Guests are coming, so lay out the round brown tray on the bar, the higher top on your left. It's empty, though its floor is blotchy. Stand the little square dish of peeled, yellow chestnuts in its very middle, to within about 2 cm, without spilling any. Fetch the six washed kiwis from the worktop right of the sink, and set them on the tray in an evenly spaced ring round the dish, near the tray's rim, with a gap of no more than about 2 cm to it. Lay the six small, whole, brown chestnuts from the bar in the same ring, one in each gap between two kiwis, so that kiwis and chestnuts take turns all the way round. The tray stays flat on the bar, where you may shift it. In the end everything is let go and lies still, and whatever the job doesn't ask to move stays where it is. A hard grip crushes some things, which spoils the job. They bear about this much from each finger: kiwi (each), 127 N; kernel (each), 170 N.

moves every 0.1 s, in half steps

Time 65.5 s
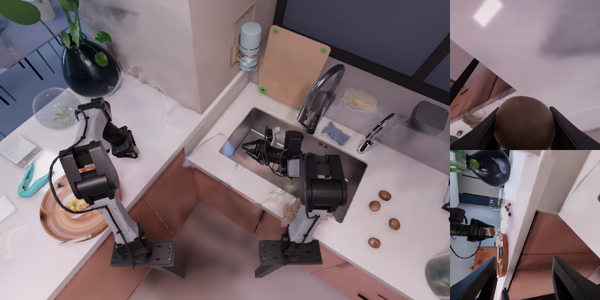C561 R522720376413529539536593511055 L415720368527596504466506594044

R579538463488478480500 L419492459500442516490
R579538459486478482500 L419494457500442516490
R577540455484478482500 L421496455498442516490
R575546449480480484500 L421498453498446516490
R575548445480480484500 L421502453498448516490
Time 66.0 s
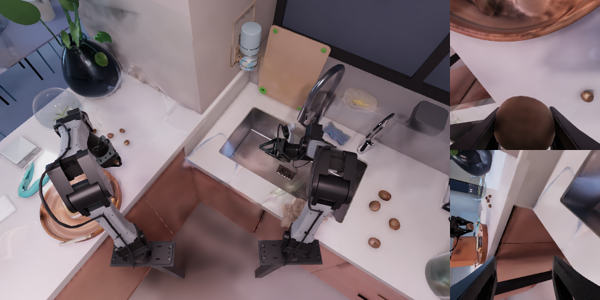C561 R540723377416543533550585516055 L399720358518598508436505577044

R575544443480482482500 L421508453498450516490
R577542445482482482500 L421512453500454516490
R575540441482482480500 L427524459500458514490
R575538439482484482500 L431536463502462514490
R573538435482484482500 L454552481502474512490
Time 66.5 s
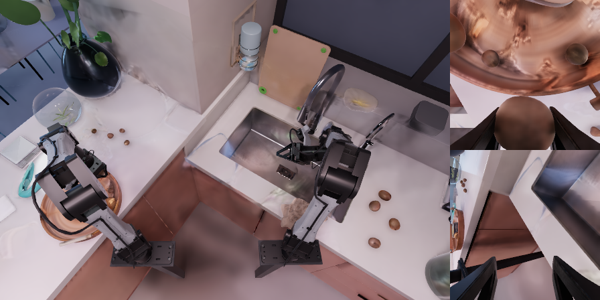C561 R558727372423558526563575519055 L386726349510599508418504558044

R571538435482484482500 L472566497504486510490
R569538433482484482500 L486564508504492508490
R567538429482484482500 L490564510504494506490
R567538425482486482500 L492552510504496506490
R565538423482486484500 L494542510504496506490
